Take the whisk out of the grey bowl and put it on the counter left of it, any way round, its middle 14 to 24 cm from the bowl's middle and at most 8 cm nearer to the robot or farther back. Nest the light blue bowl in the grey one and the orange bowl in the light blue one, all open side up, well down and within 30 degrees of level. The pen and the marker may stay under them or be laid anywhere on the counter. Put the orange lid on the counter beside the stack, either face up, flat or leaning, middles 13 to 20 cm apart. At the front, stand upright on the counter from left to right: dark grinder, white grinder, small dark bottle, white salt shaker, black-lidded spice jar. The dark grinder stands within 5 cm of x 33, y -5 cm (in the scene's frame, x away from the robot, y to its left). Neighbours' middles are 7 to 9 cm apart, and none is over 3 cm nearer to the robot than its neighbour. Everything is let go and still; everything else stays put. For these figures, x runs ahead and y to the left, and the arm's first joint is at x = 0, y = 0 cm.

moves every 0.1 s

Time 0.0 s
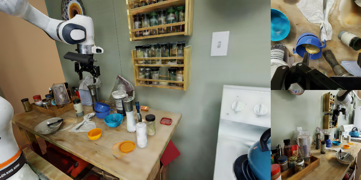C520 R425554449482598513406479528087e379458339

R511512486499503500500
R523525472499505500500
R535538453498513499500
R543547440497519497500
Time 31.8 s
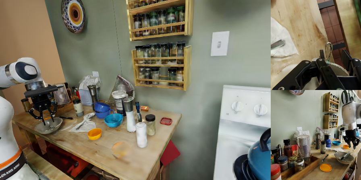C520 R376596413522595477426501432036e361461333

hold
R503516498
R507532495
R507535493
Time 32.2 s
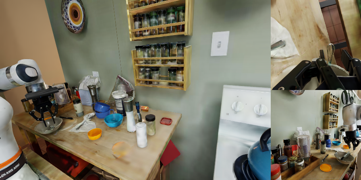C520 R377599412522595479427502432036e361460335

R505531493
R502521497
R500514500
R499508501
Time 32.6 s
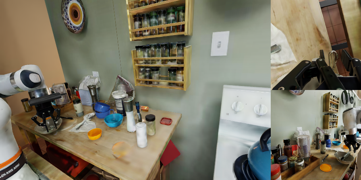C520 R379605411521595478427500432036e363460340

R498506501
R498504501499501499464
R499504501499501499464
R499504501499501499468
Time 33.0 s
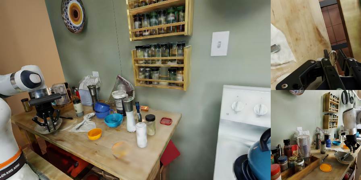C520 R379605411521595478427500432019e363460341

R499504501499501499478
R499504501499501499483
R499504501499501499483
R499503501499502499483
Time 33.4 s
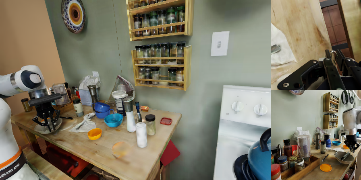C520 R379606411522595478427500431016e363460341

R498503501
R498502502
R498501502
R497501502
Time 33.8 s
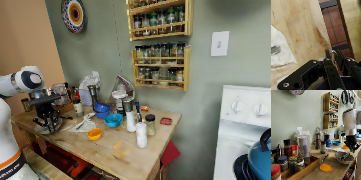C520 R379606410522595477427501432016e363459342

R497485502
R498469502
R497460502
R497455501
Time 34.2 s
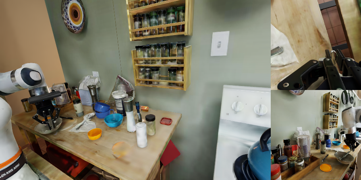C520 R379601411522595476425500434016e363460339

R496464500
R495475498
R495484497
R494489496499498502490
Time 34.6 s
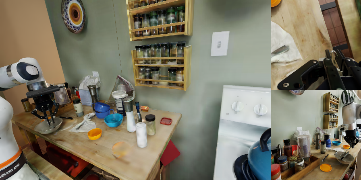C520 R380596412524595477425503433016e360461332

R494492496499498503490
R494492496499498503490
R494492496499498503490
R494492496499499503490
R494492496499499503490
R494492496499499503490
R494492496499499503490
R494492495499499503490
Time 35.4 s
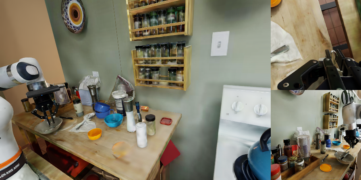C520 R380596412523595477426502433016e360461332

R494492495499498503490
R495492497
R496493497
R497494497
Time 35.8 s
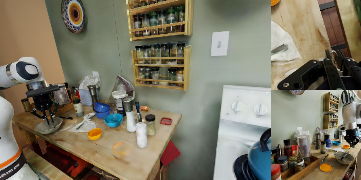C520 R379595412522595477426501433016e360461331

R497495497
R497495497
R497495497
R497495497
R497495497
R497495497
R498496498
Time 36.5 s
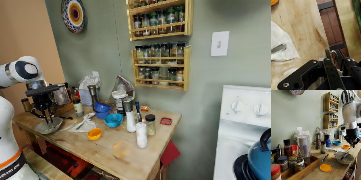C520 R378594411521595477427500432016e360461330

R499498499
hold
hold
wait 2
R495491503
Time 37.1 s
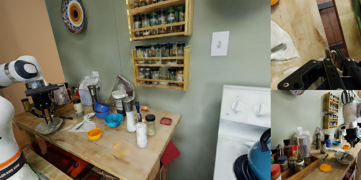C520 R378594411521595477427500432016e360461329

R489481508501499501490
R471480522503497503490
R456483536505495504490
R442493547506493507490
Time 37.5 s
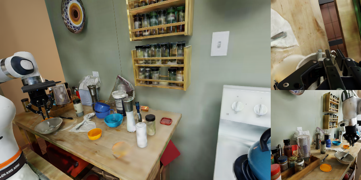C520 R371588417519596482429501429016e361461328

R432502554506491509490
R428515559507491511490
R428525561507491512490
R430536560507492513490
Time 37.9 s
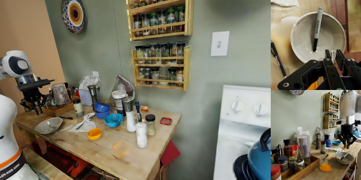C520 R352589431513599492439502421016e364460339

R432543559507492512490
R442552551505493511490
R449559544504495510490
R463560531502498509490
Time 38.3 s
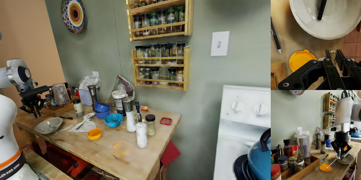C520 R339599443507600500447503416016e369460358

R474558520501500508490
R484547513500501507490
R488536509500502505490
R488524508501502503490
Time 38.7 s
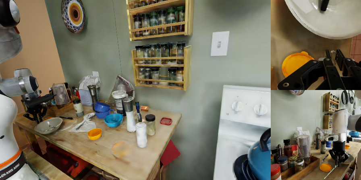C520 R336614446502600499448500415016e376466376

R488516507502502502490
R487511507502502502490
R488509506502502502490
R489507506502502502490
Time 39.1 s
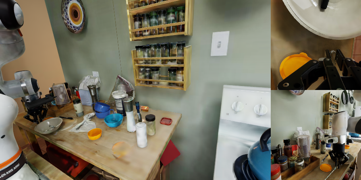C520 R335616446502600499448500415016e376467379

R490507506502502502490
R490506506502502502516
R491506506501502502516
R490506506501502502516
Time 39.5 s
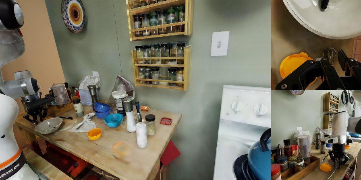C520 R335616446502600499448500415024e376467379

R491506506501502502507
R491506505501502502500
R491506505501502502500
R491506505501502502500
R491506505501502502500
R491506505501502502500
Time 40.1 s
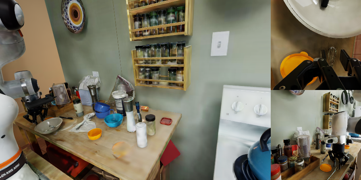C520 R335617446502600499447500415031e376467380

R492506504
R494505503
R496503502
R498501502
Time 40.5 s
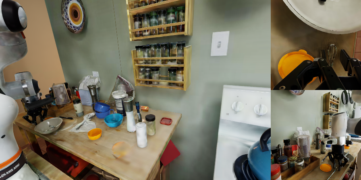C520 R333618447500600499446499416031e377469382

hold
hold
hold
hold
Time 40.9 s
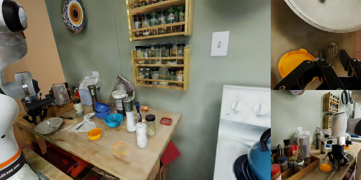C520 R333618447500600500446500416031e377469382

hold
hold
hold
R501480499
R502459499
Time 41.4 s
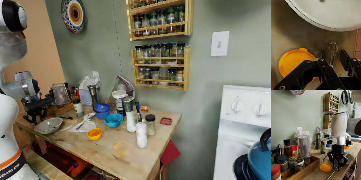C520 R332617448499600500445499416031e376468380

R512443494497503496500
R526433488494504491500
R549437475491506486500
R564444464489508484500
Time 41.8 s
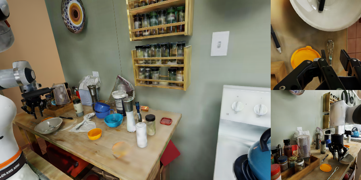C520 R336603447504600496441499420031e373463369

R571462454487510484500
R572478447487510485500
R564495449489509488500
R555504454491507491500
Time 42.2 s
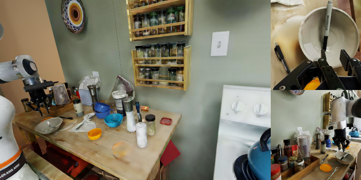C520 R356594437519597484432501426031e369460355

R541511464493504494500
R531514473495502496500
R519513481497501497500
R510511488
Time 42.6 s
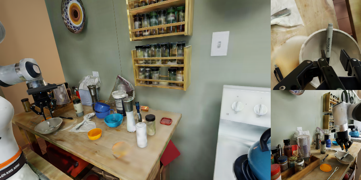C520 R365598429523595478430500429031e369459354

R505508493
R503506495
R503505495
R503504495
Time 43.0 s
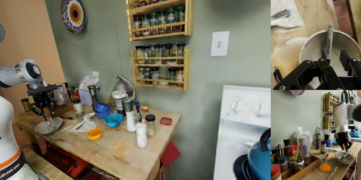C520 R366599429523595478429501429031e370459354

R503504495
R503504495
R503504495
R503503496
R502502497
hold
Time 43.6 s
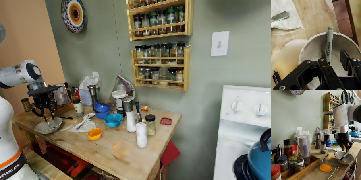C520 R366600428523594477429501429031e370459354

hold
hold
hold
R503517496
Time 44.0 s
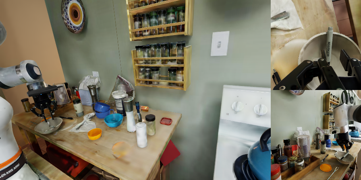C520 R366600428524594477429501429031e370460355

R506534493500498501500
R506537492
R504534492
R501522496
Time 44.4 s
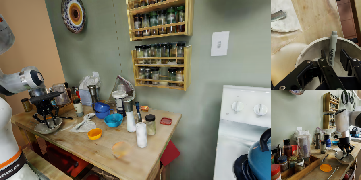C520 R369608426524595478431501428031e373460360

R500513499
R500506500
R501502501
R502501502500501499468
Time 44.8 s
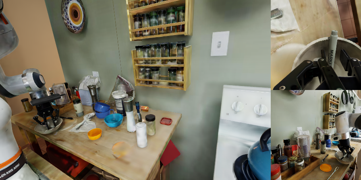C520 R368611425523595478431500428029e375461363

R502500502500501499468
R501500501500501499472
R501501501500501500483
R501501501500501500488
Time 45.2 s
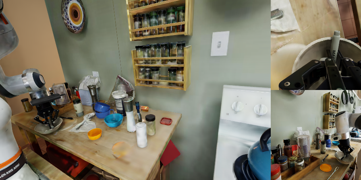C520 R368611425523595478431500428011e375461363

R501501501500501500488
R501501501500501500488
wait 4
R500484501
R500468500
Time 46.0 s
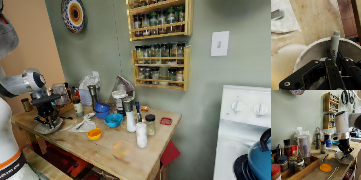C520 R369611425523595478430500428011e375461363

R499460500
R500454499
R499463498
R499473496
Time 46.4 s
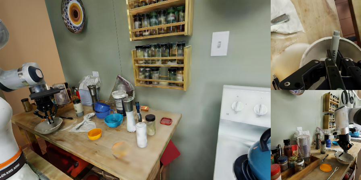C520 R369602427523595479429502430011e370460355

R498483495
R498489494497498501490
R497492493497499501490
R497492493497499501490
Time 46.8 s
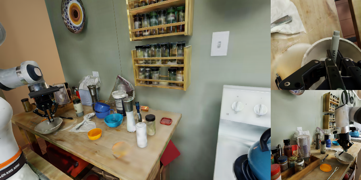C520 R370601427524595479429502430011e369459352

R496492494497498501490
R496492494498498501490
R496492494498498501490
R496492494498498501490
R496492494498498501490
R496492494498498501490
R498492495
R499494497
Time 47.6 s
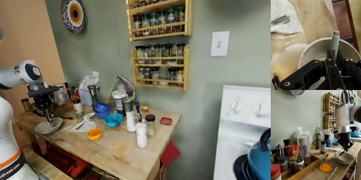C520 R369600426523595478430501429011e368459351

R500496499
R501499499
hold
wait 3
R508488498501506501490
